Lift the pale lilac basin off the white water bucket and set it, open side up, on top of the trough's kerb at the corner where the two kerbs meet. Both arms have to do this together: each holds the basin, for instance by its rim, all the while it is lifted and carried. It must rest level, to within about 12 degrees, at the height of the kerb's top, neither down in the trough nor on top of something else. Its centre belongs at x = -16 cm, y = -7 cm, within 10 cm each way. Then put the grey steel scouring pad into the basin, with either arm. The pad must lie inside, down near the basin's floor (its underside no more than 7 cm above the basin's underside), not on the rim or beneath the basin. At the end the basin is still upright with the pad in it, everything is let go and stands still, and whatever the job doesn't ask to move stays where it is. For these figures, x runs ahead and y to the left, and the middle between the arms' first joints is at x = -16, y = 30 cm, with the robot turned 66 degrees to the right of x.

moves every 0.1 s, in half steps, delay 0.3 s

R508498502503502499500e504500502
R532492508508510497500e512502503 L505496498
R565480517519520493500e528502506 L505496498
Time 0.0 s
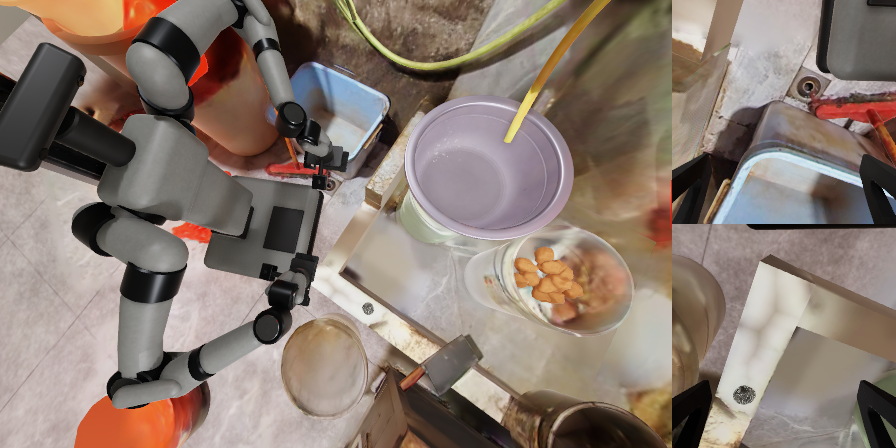C575 R455674249499600503522497598089e385617201 L472675339496600503402496517089e432587401

R603464525526530486500e542502508
R630450533530534483500e558498513
R647438545533534480500e573490518
R660426554534534478500e584478523
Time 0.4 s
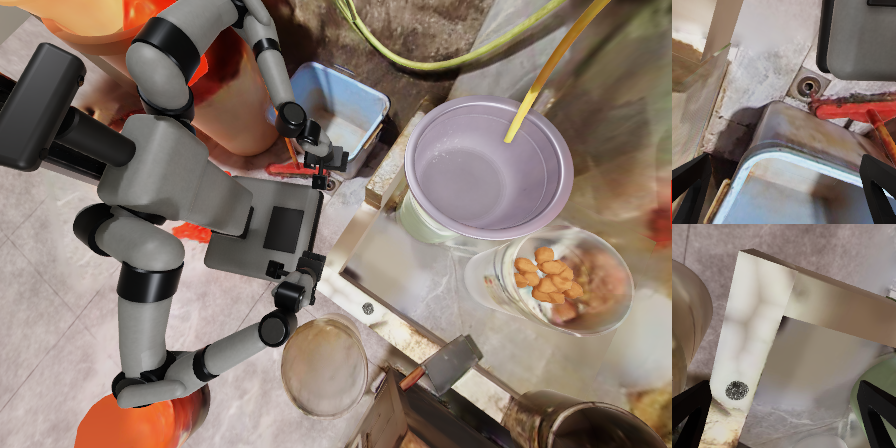C575 R463672252502599512530488595089e389617202 L472675339496600503402496517089e432587401

R663416562531532477500e591466531
R663410566525528474500e595452537
R654408568518524471500e592440544
R642410565511520472500e585432550
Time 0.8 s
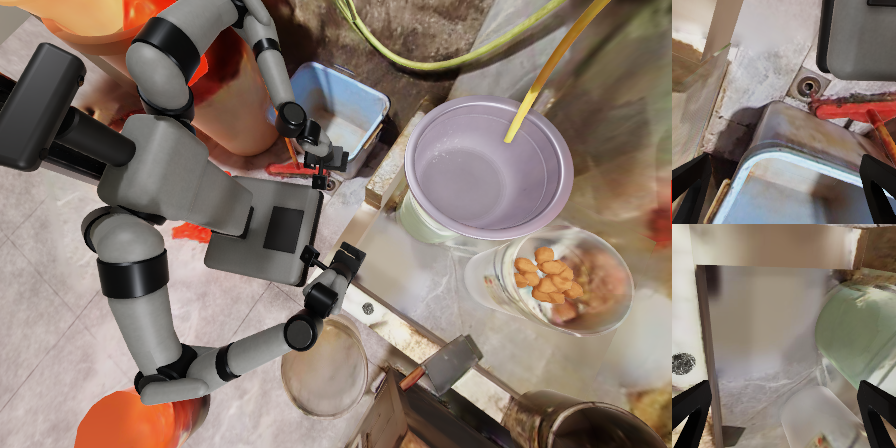C575 R492661261519593532550463578089e403614206 L472675339496600503402496517089e432587401

R625414559504516473500e574428554
R607420549497514472500e562430552
R585430541495510473500e545438547
R562446528494508480500e531452538
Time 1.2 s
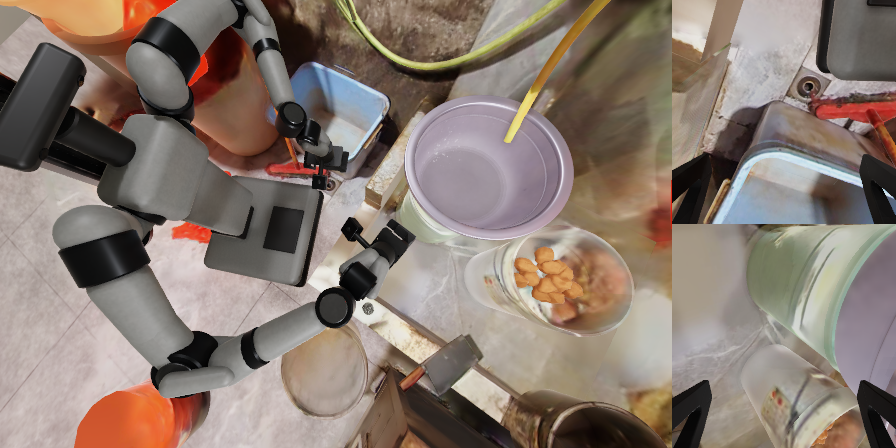C575 R521646273540584537555446564089e420603214 L472675339496600503402496517089e432587401

R537468515495506487500e518470524
R516486507498502495500e508488510
R505500502
R503504499
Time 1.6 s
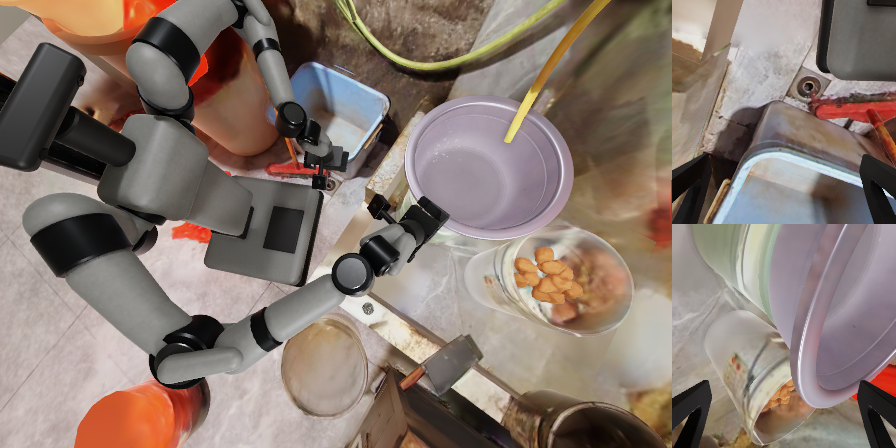C575 R536634279555578531551439561089e429592222 L472675339496600503402496517089e432587401

hold
hold
hold
L506492505499504497500
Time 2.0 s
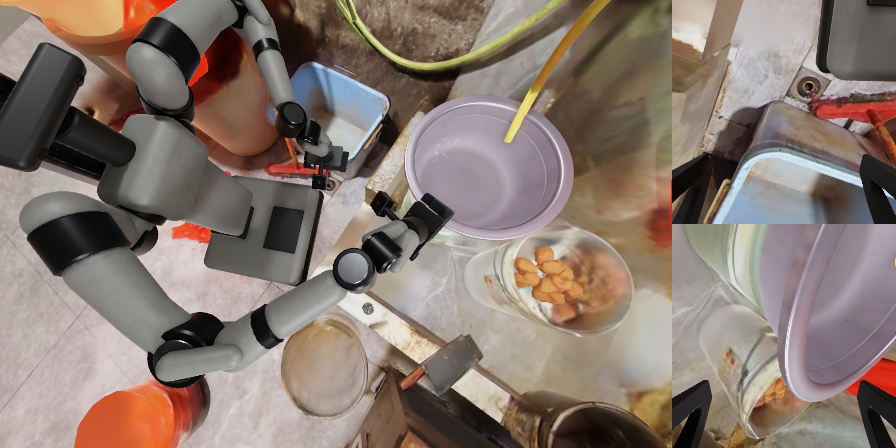C575 R537633280556577531550439561089e429591223 L472675339496600503402496517089e432587401

L513484510499506493500
L519478515498508490500
L522474519498508490500
L523474517498506490500e478458499
L523474517501506489500e480458495
L523474517500506491500
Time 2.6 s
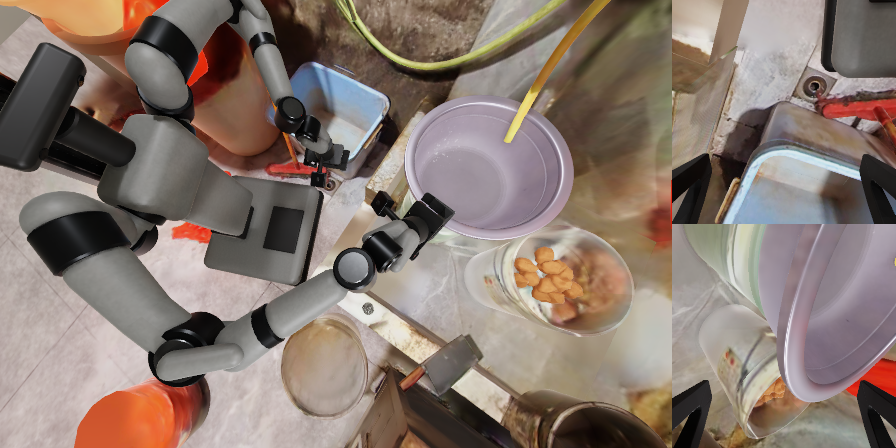C575 R537633280556577531550439561089e430591223 L473673340499600501402499522089e429583402

L525476513498508490500
L526480521500504491500
L529478522501504489500
L528478520500506491500
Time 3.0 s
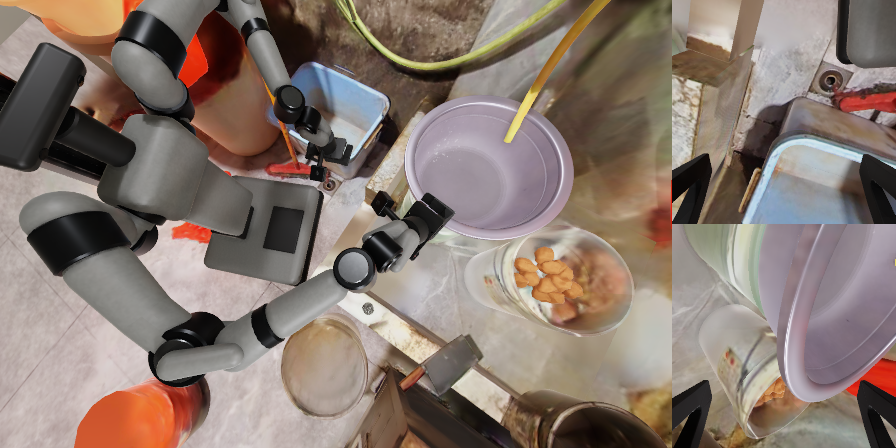C575 R537633280556577531550439561089e430591223 L477668341504600499404505528089e425577402

L528478521500506491500e482474496
L528478521500504491500e482474496
L527476517498504490500
L522480510497506492500
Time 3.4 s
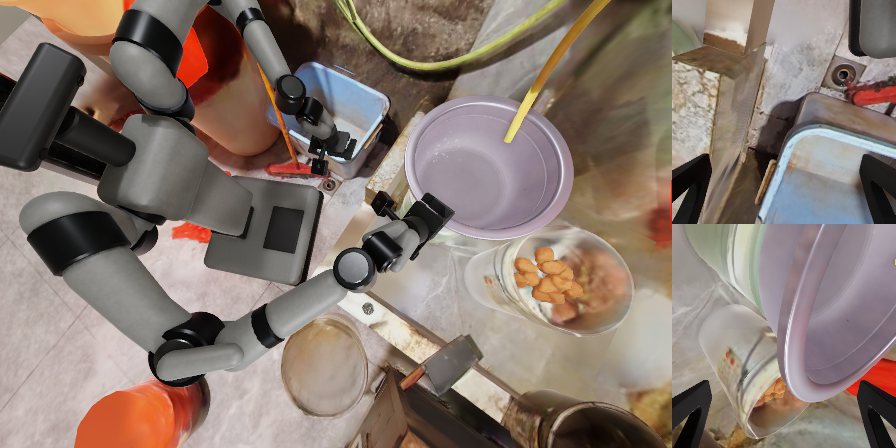C575 R537633280556577531550439561089e430591223 L480665343508600497406509532089e422575403

L523482517499504493500
L528480520500504491500
L528480520500506491500
L530480520500506491500
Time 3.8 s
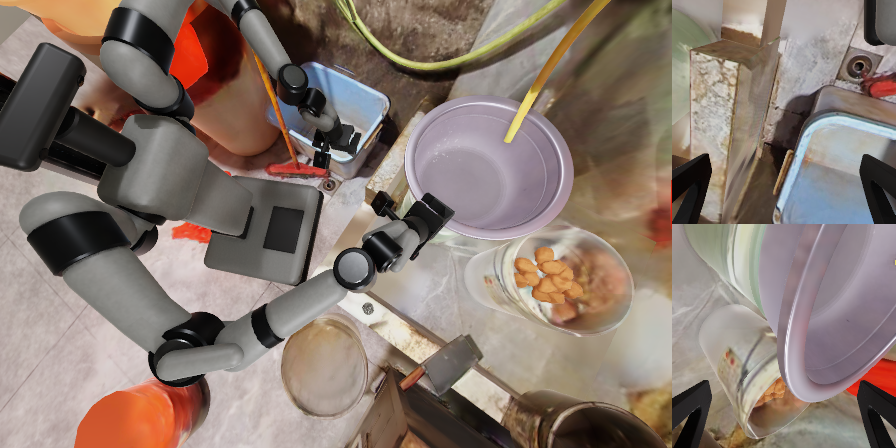C575 R537633280556577531550439561089e430591223 L485662346514599496408514537089e419571402

L530480520500504491500
L530480520498504490500
L528480520498504490500
L528482521500504491500
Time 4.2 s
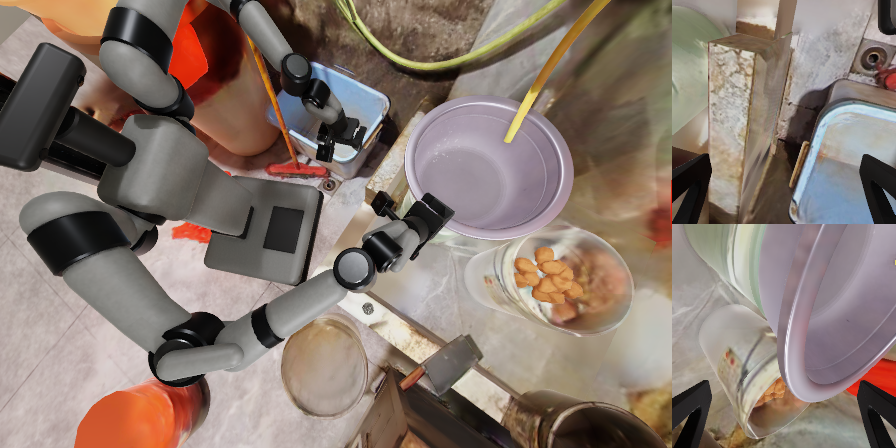C575 R537633280556577531550439561089e430591223 L490658348518598494410519540089e418570403

L527482519500506491500
L529482518500506491500
L530482520500504491500
L528482520500504491500
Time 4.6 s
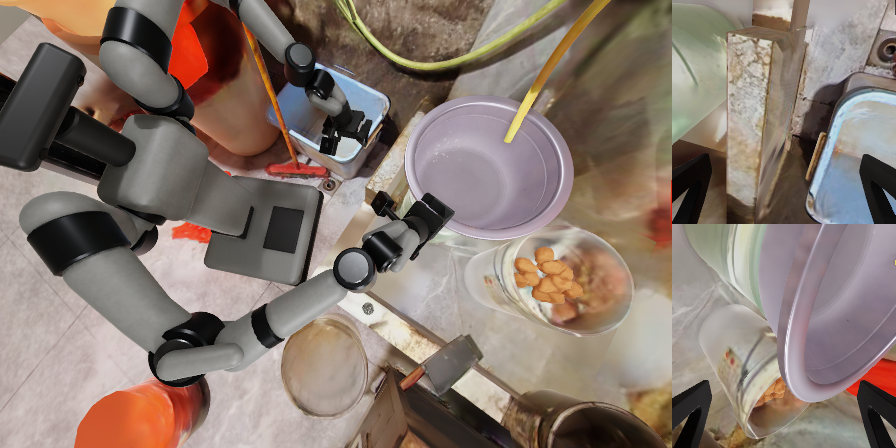C575 R537633280556577531550439561089e430591223 L494655350522597491413524544089e416569403

L528482520500504491500
L528482520500506491500
L528484520499506493500
L527484519499504493500
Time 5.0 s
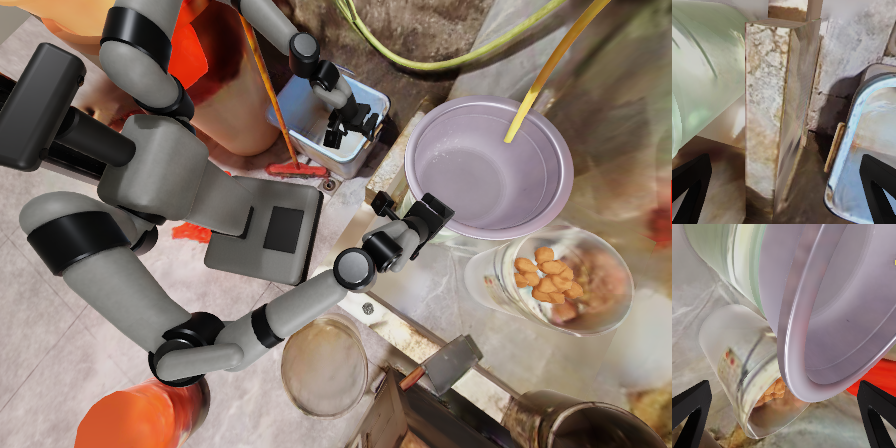C575 R537633280556577531550439561089e430591223 L499652352526596489416528547089e416569403

L527486519499504493500
L526486516499506493500
L529486518500506491500
L528486515500506491500
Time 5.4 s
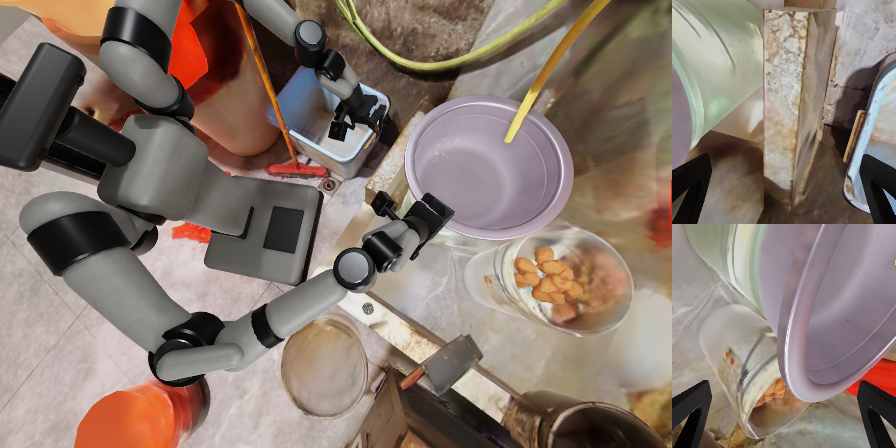C575 R537633280556577531550439561089e430591223 L505648355531594486420533550089e416568403

L526488514499506493500
L526488514499506493500
L528488511499506493500
L526488510499506493500
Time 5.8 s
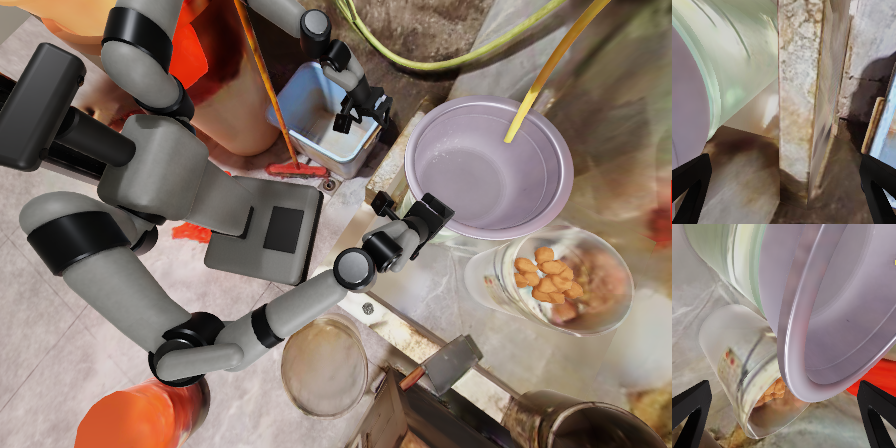C575 R537633280556577531550439561089e430591223 L510646358535592484424538553089e416568403

L527488508499506493500
L528488511499508493500
L529488509498508490500
L529490509498508490500
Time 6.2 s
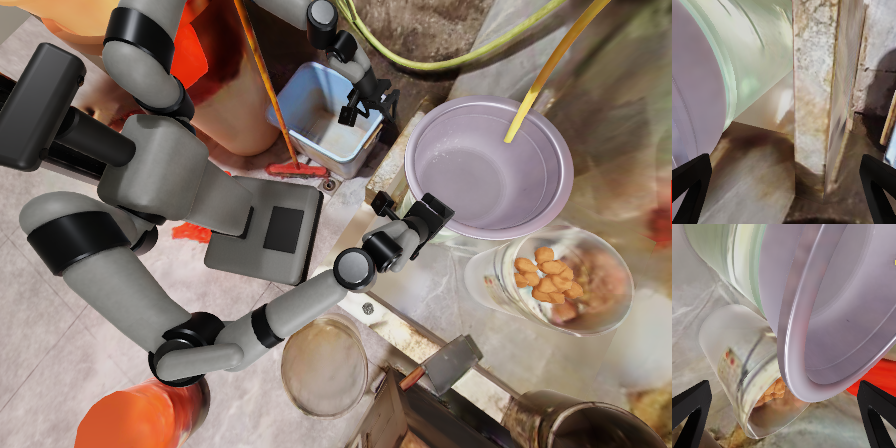C575 R537633280556577531550439561089e430591223 L515643360538591481428542556089e418569403

L527492508499508493500
L527490508499508493500
L527488508499508493500
L523492506499506493500
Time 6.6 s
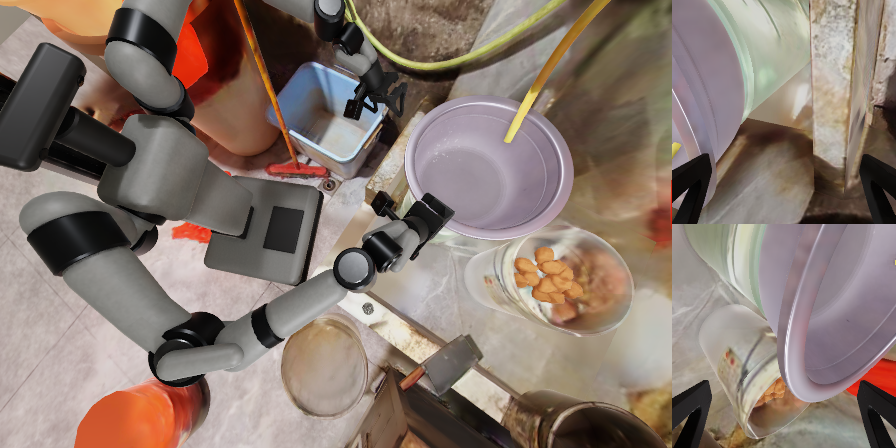C575 R537633280556577531550439561089e430591223 L519641361542588478433546559089e419570403

L524492505499506493500
L525492503497508492500
L531490505498508490500
L528492506498508490500
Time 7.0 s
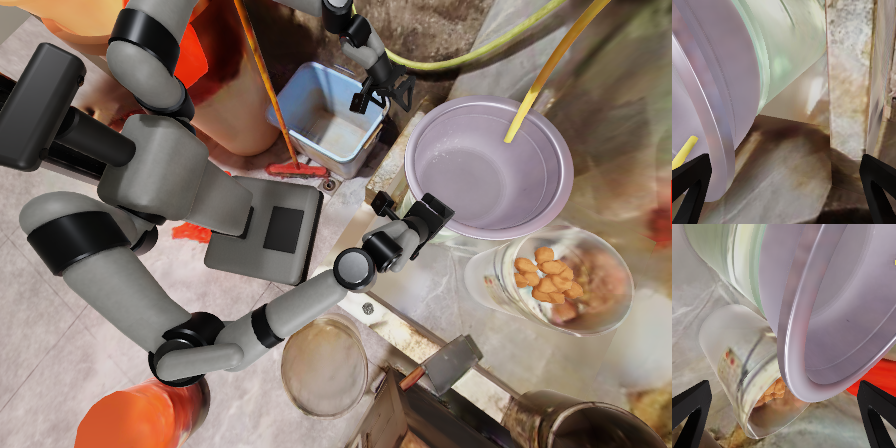C575 R537633280556577531550439561089e430591223 L525638363545586475439550562089e422571402

L524494505499508493500
L523494504499508493500
L521494503499508493500
L513498501499504497500
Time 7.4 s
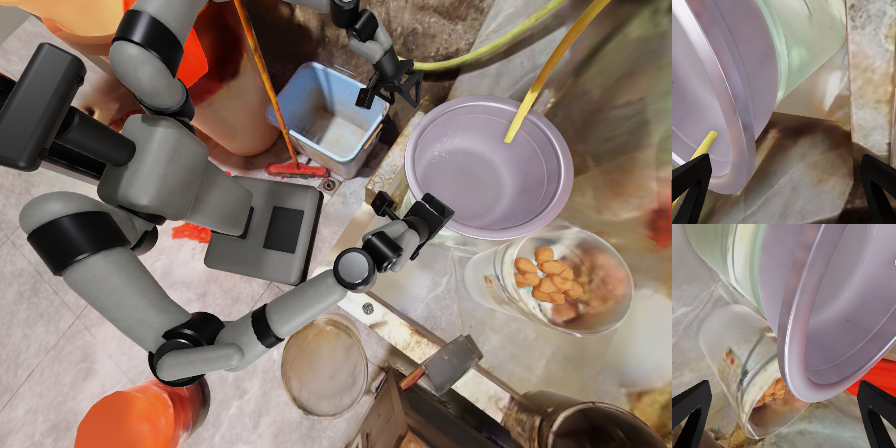C575 R537633280556577531550439561089e430591223 L530636364548583471445554564089e425573402

L513500500499502497500
L514498498499504497500
L516496499500504496500
L514498498
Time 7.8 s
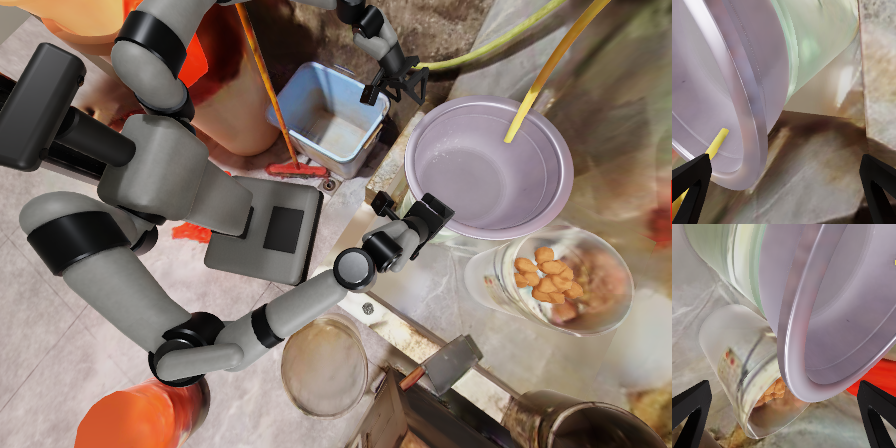C575 R537633280556577531550439561089e430591223 L534635364550581468450557566089e428575401

L512498497499504497500
L512498499
L513500501499502497500
L511500501
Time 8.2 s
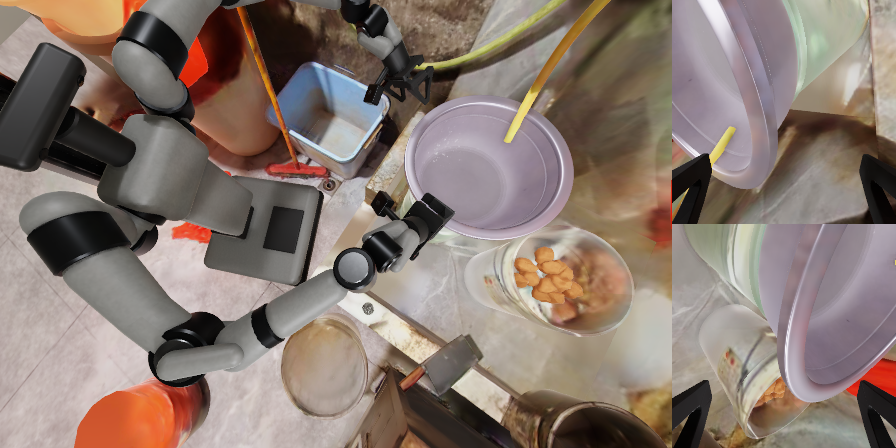C575 R537633280556577531550439561089e430591223 L536634364551579467453558566089e430576401

L510498498499502497500
L512498499
L511498501499504497500
L512500499
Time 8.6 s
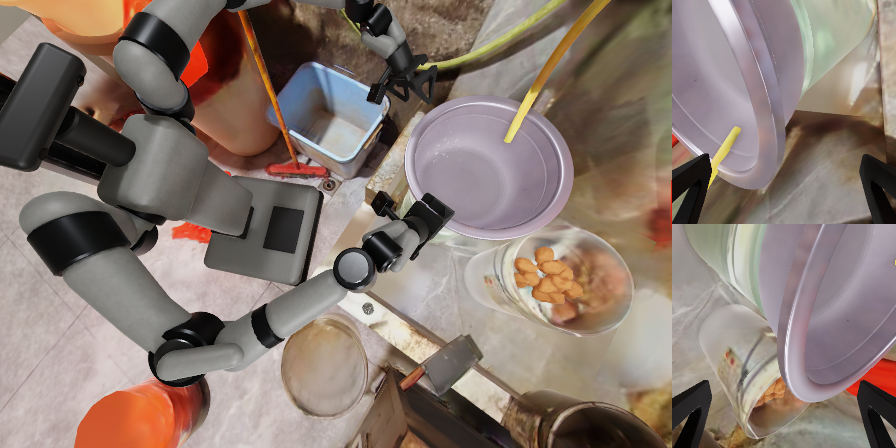C575 R537633280556577531550439561089e430591223 L539634363551579466454559567089e431577400

L511500501501502498500
L510498498502502496500
L510498498
L509498500499502497500
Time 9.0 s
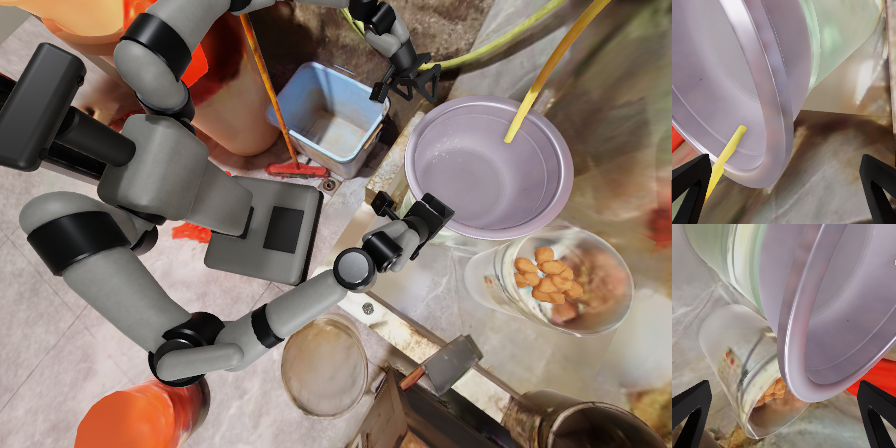C575 R537633280556577531550439561089e430591223 L541633363552578464456560567089e433578399

L506500501
hold
hold
hold
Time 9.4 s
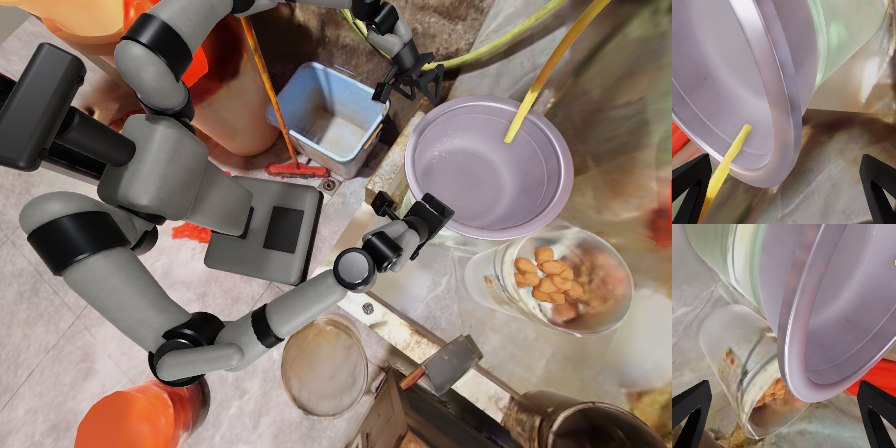C575 R537633280556577531550439561089e430591223 L542633363553577464458561568089e434579399

hold
hold
hold
hold
R507508503 L507508499
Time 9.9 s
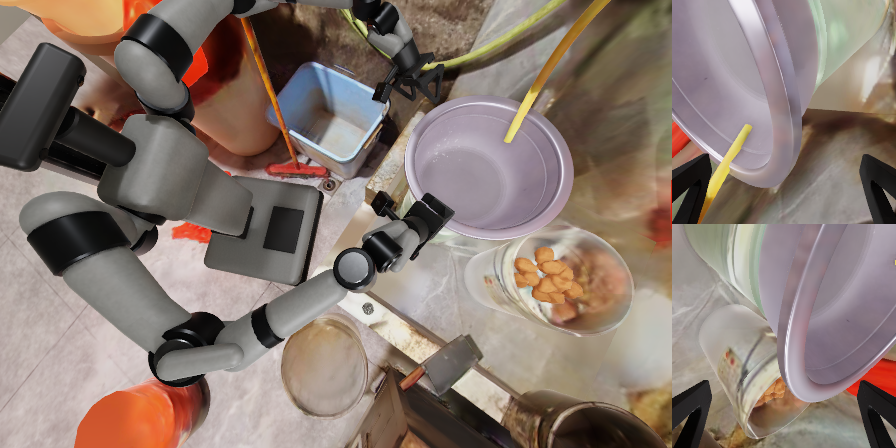C575 R537633280556577531550439561089e430591224 L542633363553577464458561568089e435579399

R516516509 L515514496
R520518514 L517520492
R517520516 L516520490
R518518515 L518520490
R519516515504498500500 L519518491501500503500
R519518515 L518520490
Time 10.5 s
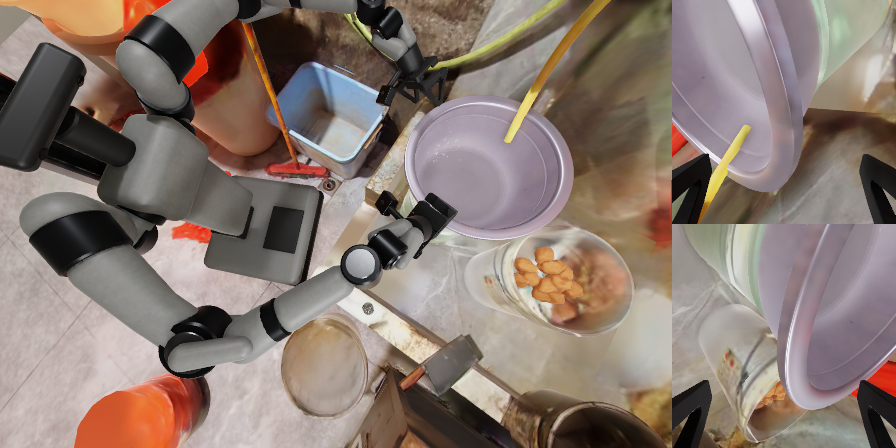C575 R540637281556577530551440562089e432593226 L545636362553577464458561568089e437582397

R518518515 L517520492
R510510511 L509516495
R510508511502500501464 L506514496502500501463
R514510508500500500464 L509514495502500501463
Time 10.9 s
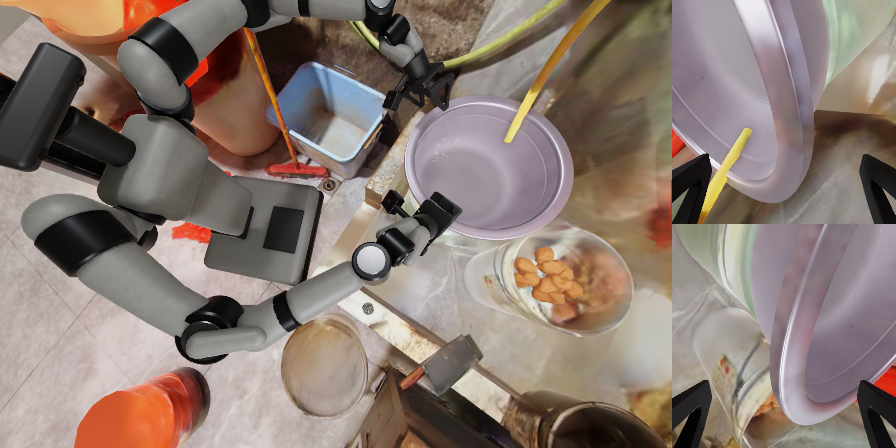C575 R544640283556577531551439561089e435595230 L550638361553577463459561568089e441585395

R511514509500500500478 L511516494502500501478
R510514511 L508518493
R511510509 L508516493
R510508507 L509514495
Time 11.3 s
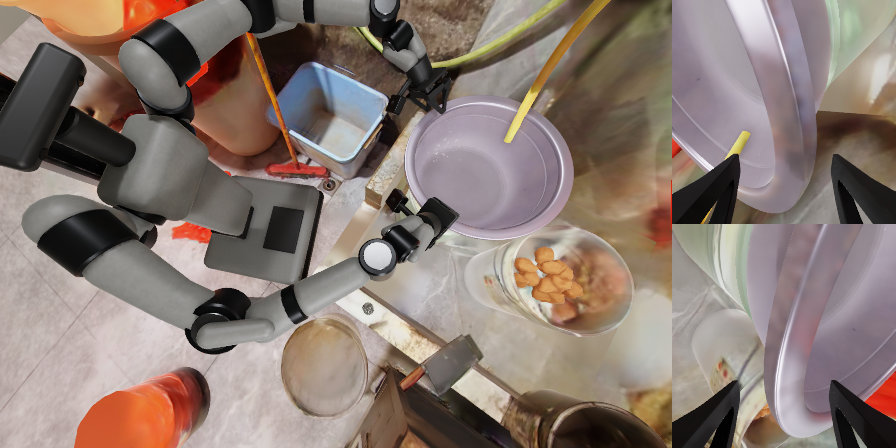C575 R546643285555577530551439561052e438597233 L552641360553577464459561568052e443587393

R507508508 L506512496
R506508505 L504510495
R506508505 L506508496
R506506505 L505508498
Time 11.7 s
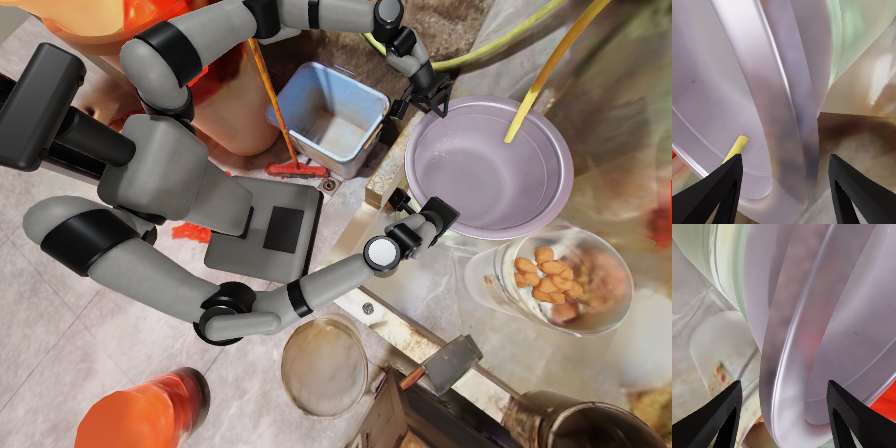C575 R548645286556577530551439561051e439598235 L553644359552577464458560568051e445589392

R506504507 L503510497
R506506505 L503510497
R506506505 L503510497
R505506504 L504508495
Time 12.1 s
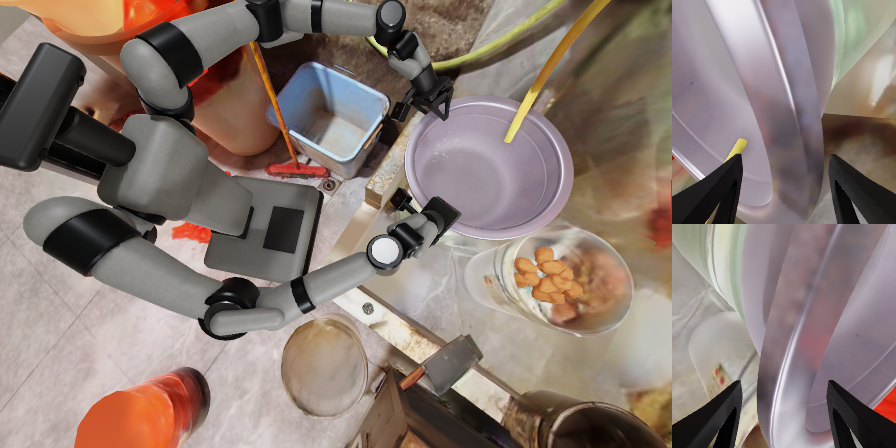C575 R549647287556577530551439561051e440599237 L555645358552577464458560569051e447591391

R506506505 L506508496
R506506505 L506506496
R506506505 L504508495
R506506507 L504508495
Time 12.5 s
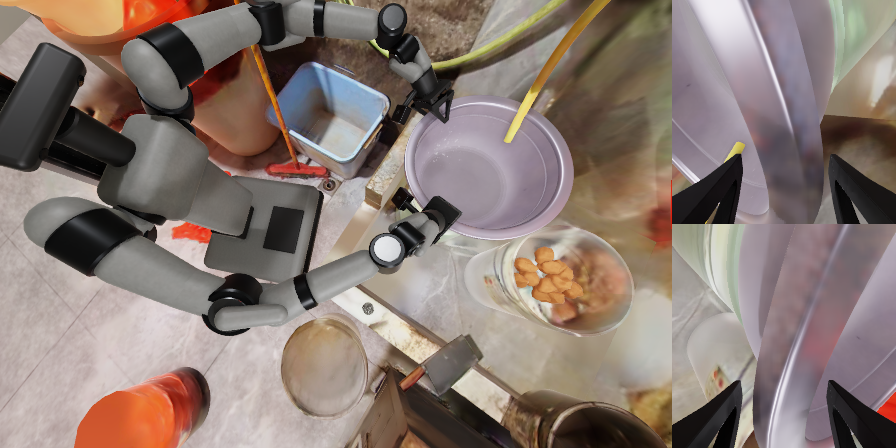C575 R551648287556577530551439561051e441600239 L555647357552578465458560569051e448592390

R505504504 L503508497
R501502503503498499460 L503502499500500500460
R502500501503500499460 L501500498500500500460
R501500498500500500463 L500500500500500500462
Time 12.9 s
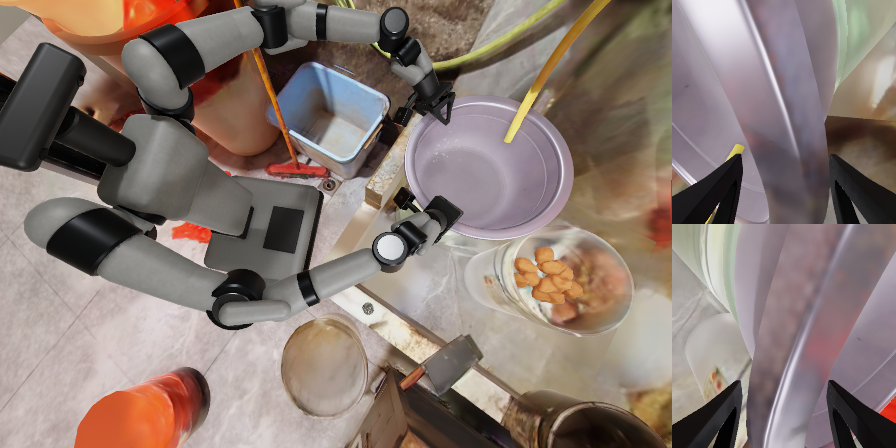C575 R552650288556577530551439561051e442600241 L557649357552578464458560569051e449593388

R501500498500500500483 L500500500500498500483
R498500499500500500484 L502498501500498500486
R498500499500500500484 L502498505500498500486
R500500500500500500484 L501500503500498500486
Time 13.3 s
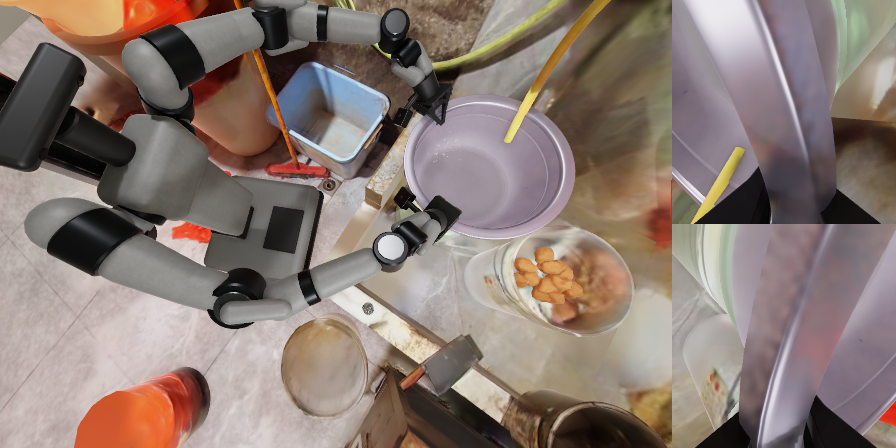C575 R552650288556577531550439561017e442601241 L556649356552578464459559569014e449593388

hold
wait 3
R500488500 L500488500
R500476500 L500476500
R499468502 L499470502
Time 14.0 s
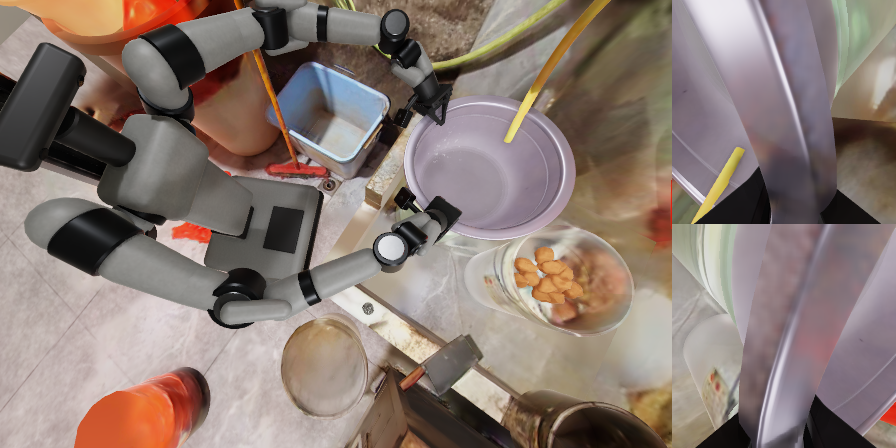C575 R552650288556577531551439560017e442601241 L557649356552578464459559569014e449593388

R499462502 L501462503
R502464505 L504462506
R498462504 L500460504
R492462503 L495458502
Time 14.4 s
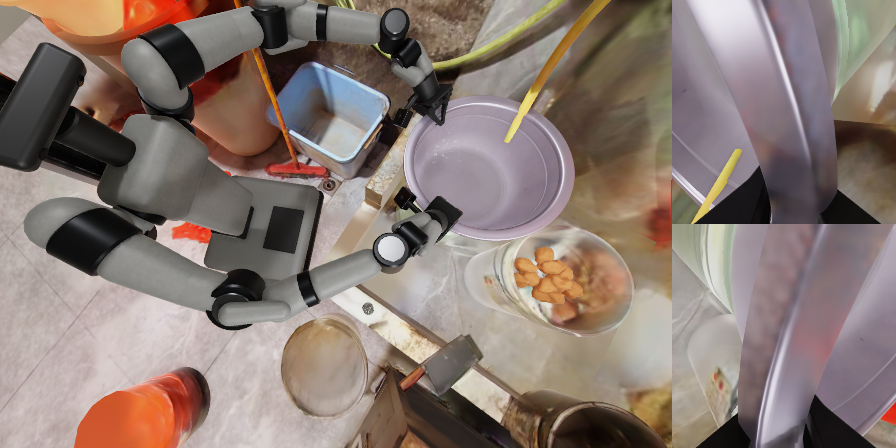C575 R552648287555578531552440560017e442600240 L556648355551578464457559568014e449592388

R493458501 L492456503
R493456501 L494456504
R493458501 L492460503
R493462501 L492462503
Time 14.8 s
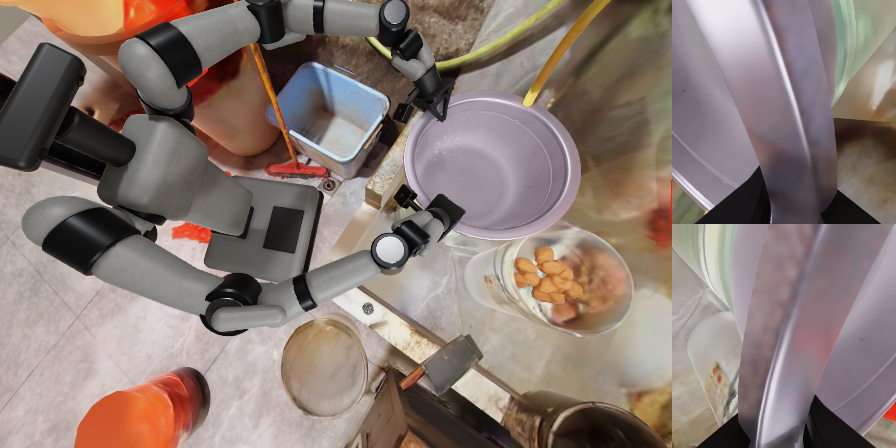C575 R551643287555578531552439560017e441598239 L555643355551578464457559568014e448590389

R497472503 L498474505
R500482504 L501484507
R500488504 L500490504
R500488504 L500490504
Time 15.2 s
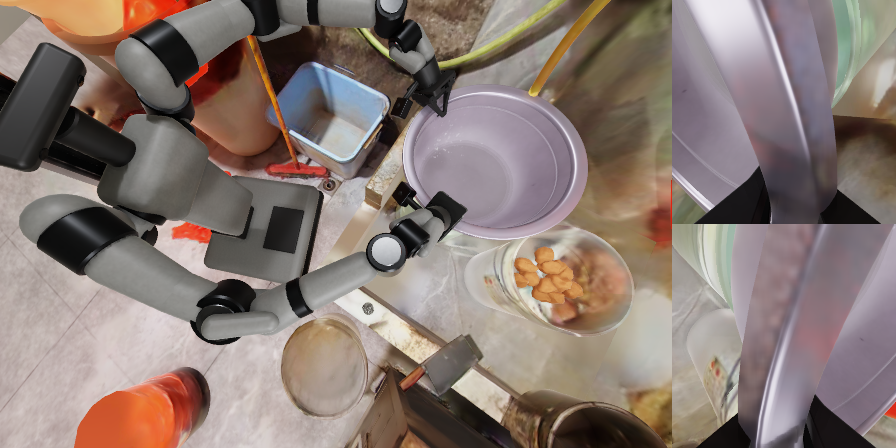C575 R549638286555578531552439560017e440596236 L553637354551578464457559568014e446587391

R500488504 L500490504
R500488504 L500490504
R500490504 L501492503
R501494503 L501496503
R501496503
hold
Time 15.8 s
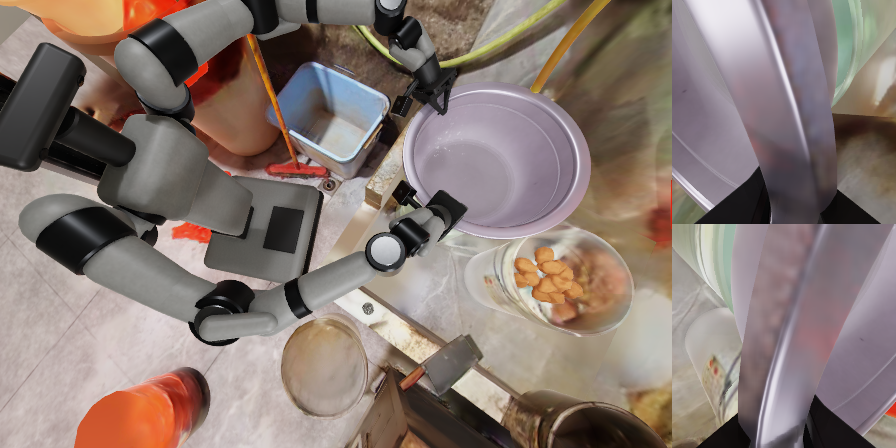C575 R549637287555577531552439560017e440595236 L553636354551578464458559569014e445586391

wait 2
R489500495 L488500497
R478500490 L478500490
R474500486 L475502488
R475498487 L475502488
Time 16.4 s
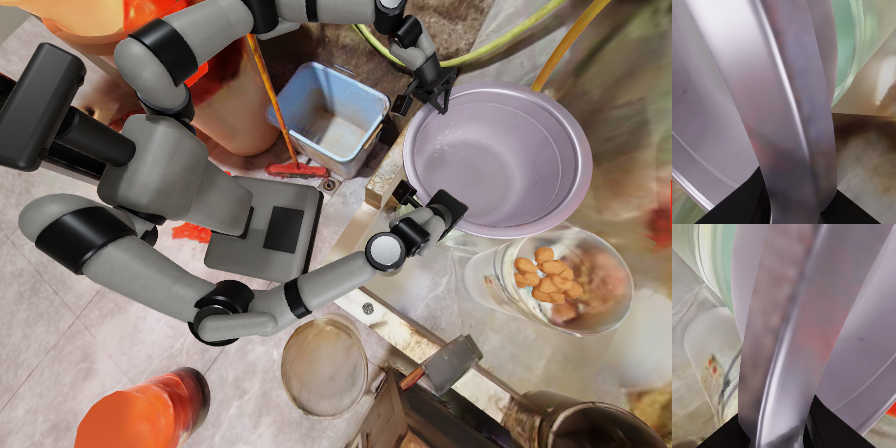C575 R549636287556577531551439560017e439595235 L553636354551578464458559569014e445586391

R474500486 L475502488
R474500486 L475502488
R474500486 L473502488
R477500487 L476502489
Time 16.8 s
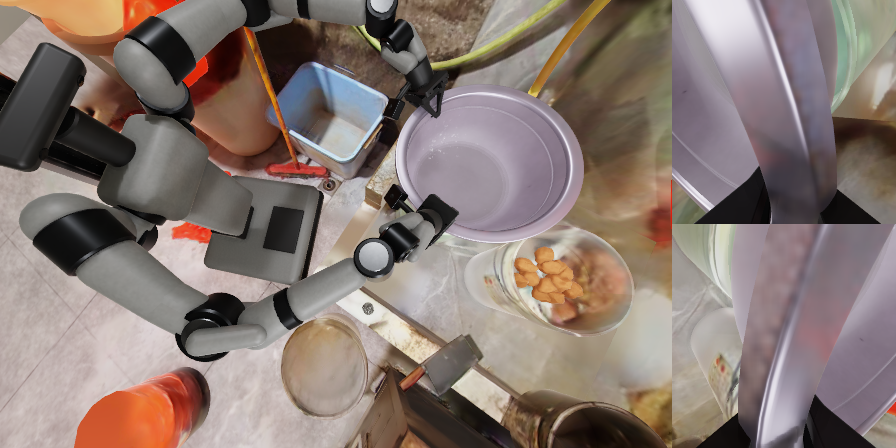C575 R544636284556577531551439560017e435594230 L548635352551578464458559569014e441583394

R477498487 L476502489
R475498487 L475502488
R474498486 L473504488
R474498486 L475502488
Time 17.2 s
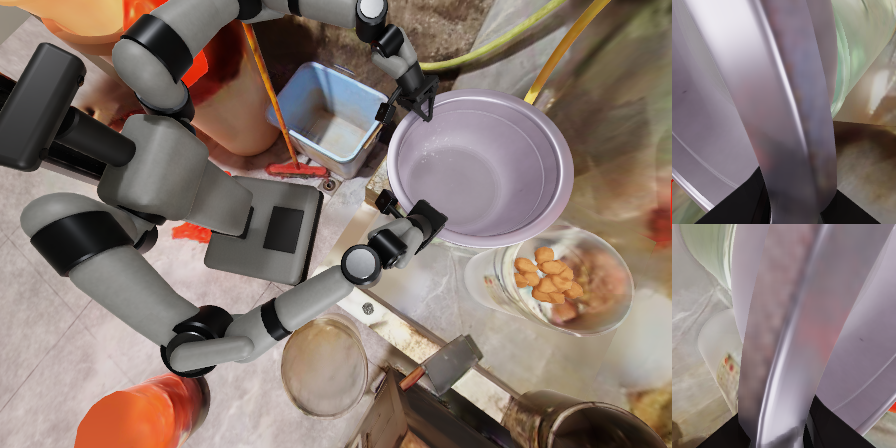C575 R539636281555577531551439560017e431593225 L543635349551578464458559569014e437580397

R476496485 L475500487
R475496487 L475500488
R475496487 L473502488
R477496487 L475502488
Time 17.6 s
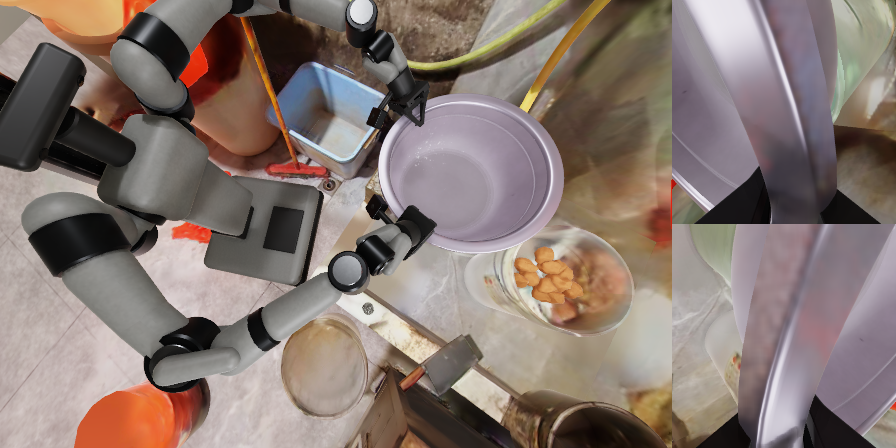C575 R534636279555577531551439560017e428591221 L538636347551578464458559569014e434578398

R475498487 L477502487
R475498487 L475502487
R474498486 L475502488
R475496487 L475502488
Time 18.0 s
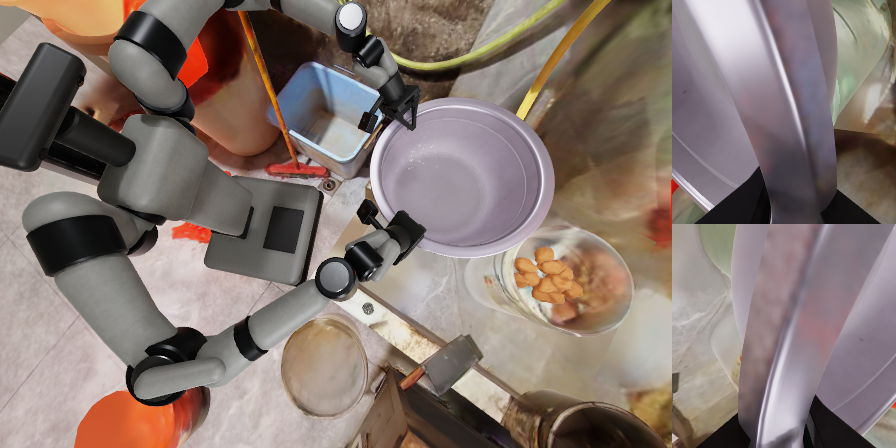C575 R528636276555577531551439560017e423589217 L532635344551578465458559569014e430576400

R475496487 L475502488
R475496487 L475502488
R474496486 L475502488
R477496487 L476502489
